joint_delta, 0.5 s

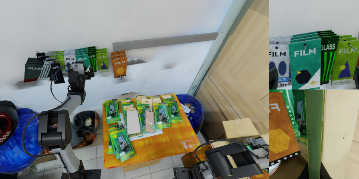R joints -82 74 43 -12 1 -88, 46 -671 136, 8 -72 -69, 5 -68 73, 8. L joints 3 107 74 35 -3 2, 575 347 301, 99 10 3, 10 -99 -4, 98. Camera -84 39 869, 63 -3 -77, -2 -100 2

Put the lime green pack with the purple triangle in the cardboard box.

R496590456613505489494 L510621633461464513501
